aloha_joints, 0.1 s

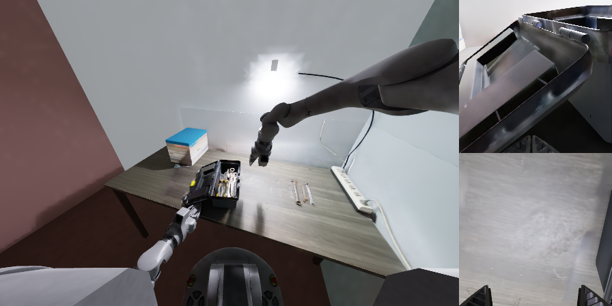R joints 45 -26 -137 -85 -18 19 41, 534 -150 185, 44 -4 -90, 8 100 0, 71. L joints 102 11 -1 -103 1 -6 -13, 360 192 26, 92 -27 -27, -31 -94 -13, 0. Base. Camera -119 25 652, 86 0 -51, 0 -100 1
[1.784, 0.196, -0.019, -1.795, 0.018, -0.102, -0.232, 0.00, 0.780, -0.453, -2.384, -1.475, -0.311, 0.328, 0.720, 0.59, 0.000, 0.000, 0.000]

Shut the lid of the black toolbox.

[1.785, 0.204, -0.033, -1.821, 0.007, -0.072, -0.247, 0.00, 0.780, -0.453, -2.384, -1.475, -0.311, 0.328, 0.720, 0.61, 0.000, 0.000, 0.000]
